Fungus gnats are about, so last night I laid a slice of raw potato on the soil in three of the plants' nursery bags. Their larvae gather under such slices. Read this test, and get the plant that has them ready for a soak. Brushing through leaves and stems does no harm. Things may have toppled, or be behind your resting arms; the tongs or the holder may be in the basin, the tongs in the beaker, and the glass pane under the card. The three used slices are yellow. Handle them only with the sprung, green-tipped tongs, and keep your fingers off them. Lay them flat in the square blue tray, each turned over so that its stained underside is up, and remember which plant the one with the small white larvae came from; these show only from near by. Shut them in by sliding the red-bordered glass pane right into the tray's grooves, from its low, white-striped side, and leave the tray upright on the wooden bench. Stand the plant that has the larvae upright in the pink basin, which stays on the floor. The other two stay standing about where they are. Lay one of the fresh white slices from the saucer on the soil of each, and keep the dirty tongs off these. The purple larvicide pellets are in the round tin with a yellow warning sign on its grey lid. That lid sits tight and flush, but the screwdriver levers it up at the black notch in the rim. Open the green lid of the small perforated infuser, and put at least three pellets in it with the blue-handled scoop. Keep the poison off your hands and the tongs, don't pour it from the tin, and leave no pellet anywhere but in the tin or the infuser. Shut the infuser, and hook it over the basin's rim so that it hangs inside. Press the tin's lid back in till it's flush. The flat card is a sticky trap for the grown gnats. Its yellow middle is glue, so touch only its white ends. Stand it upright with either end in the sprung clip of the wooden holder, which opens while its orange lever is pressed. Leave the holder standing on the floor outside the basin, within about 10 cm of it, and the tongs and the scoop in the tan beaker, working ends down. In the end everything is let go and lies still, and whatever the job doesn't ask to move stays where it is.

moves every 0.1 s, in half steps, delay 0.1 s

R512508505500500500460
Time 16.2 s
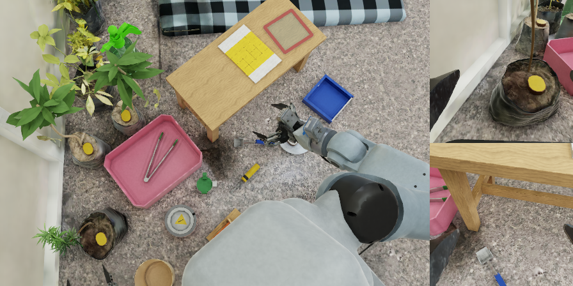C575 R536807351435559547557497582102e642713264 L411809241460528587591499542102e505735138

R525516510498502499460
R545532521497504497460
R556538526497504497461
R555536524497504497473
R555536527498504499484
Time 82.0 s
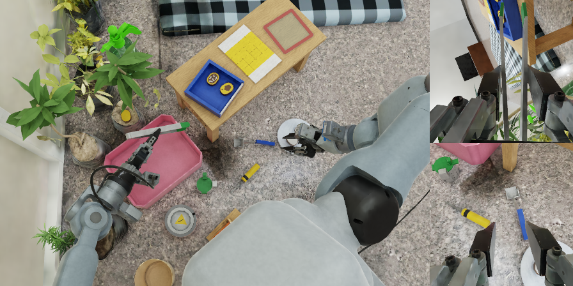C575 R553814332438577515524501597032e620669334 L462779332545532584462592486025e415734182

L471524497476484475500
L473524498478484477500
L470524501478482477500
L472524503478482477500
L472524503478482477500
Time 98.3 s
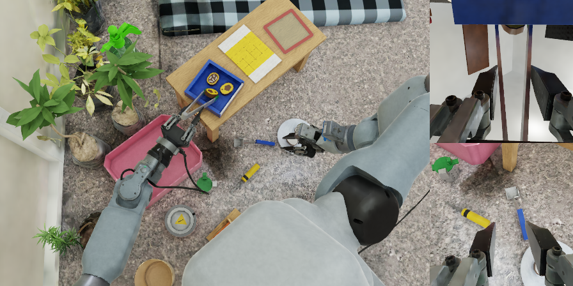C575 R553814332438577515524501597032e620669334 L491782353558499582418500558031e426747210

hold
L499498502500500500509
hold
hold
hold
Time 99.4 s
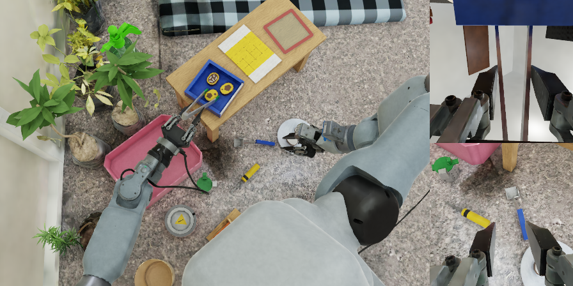C575 R553814332438577515524501597032e620669334 L492781353558500581419501558032e427748210

L497464500
L497466500
L499472502
L499486502
L497494500
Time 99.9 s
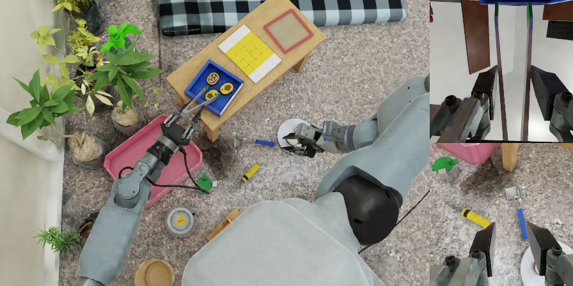C575 R553814332438577515524501597032e620669334 L492775353558500581419500558032e425746208

hold
hold
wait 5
L496492486
L492486472
L488480451497500500500
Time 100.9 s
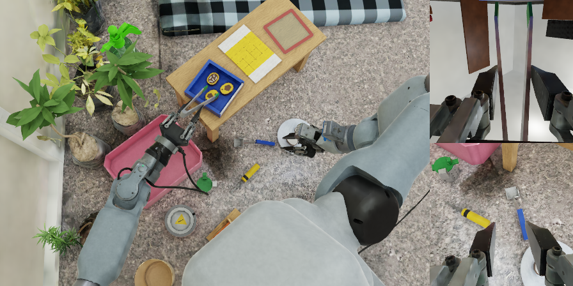C575 R553814332438577515524501597032e620669334 L491774351558499582418500558032e424745206

L486474439494500501500
L487470437
L488472439496498502500
L488476433492498504500
L487476427490498502500
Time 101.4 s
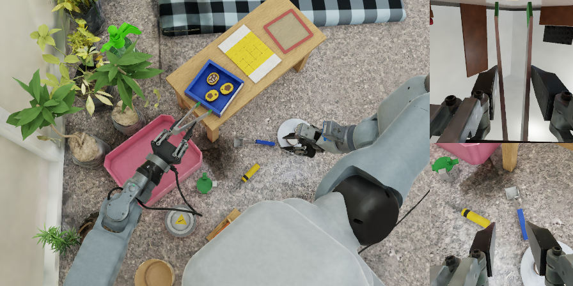C575 R553814332438577515524501597032e620669334 L486769336556505582417502556032e417739192

L494480451
L494486451493500502500
L487490440489498504500
L480488429488496505500
L494488448493498502500
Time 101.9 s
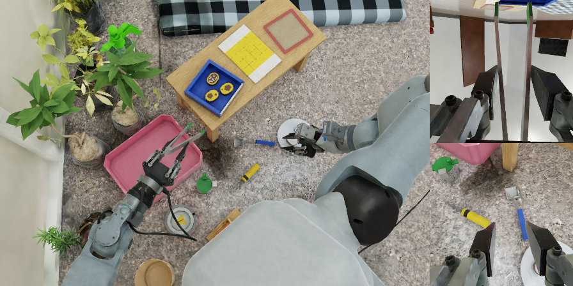C575 R553814332438577515524501597032e620669334 L481766322554513583416504554032e413728178

L494492448490498502500
L488496439486496504500
L482498428483496504500e499442435
L492496450490498502500e503462456
L492500450489496504500
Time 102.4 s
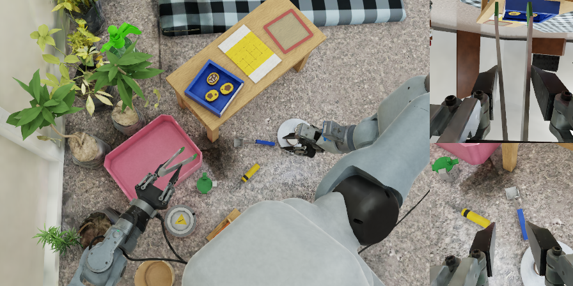C575 R553814332438577515524501597032e620669334 L477766306550525583414507550032e411714163

L487506440485494506500
L484510428481494505500
L494506451487498503500
L494510451486496504500
L487518440482494506500
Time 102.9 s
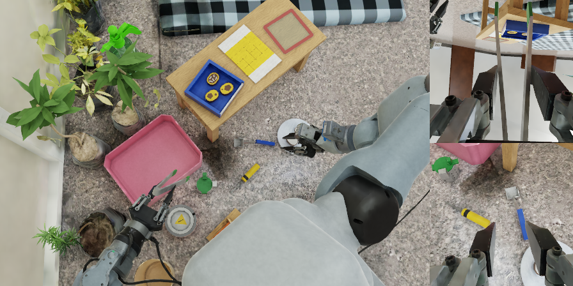C575 R553814332438577515524501597032e620669334 L473767294545536581411509545032e411702154

L488520430479494506500
L489522431479492506500
L489526431478492508500
L489528434479492506500
L488528436479490506500
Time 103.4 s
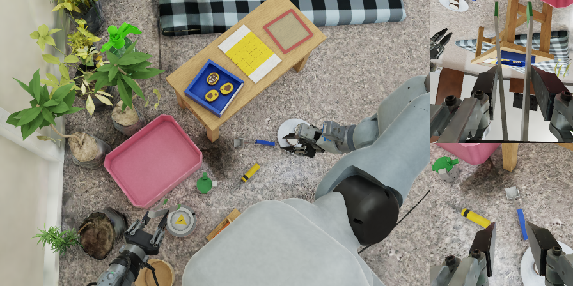C575 R553814332438577515524501597032e620669334 L469773278536553576408510537032e412687148

L488534433476490507500
L491532438479492506500
L489532441478490508500
L487538437477490509500
L492532444481492508500
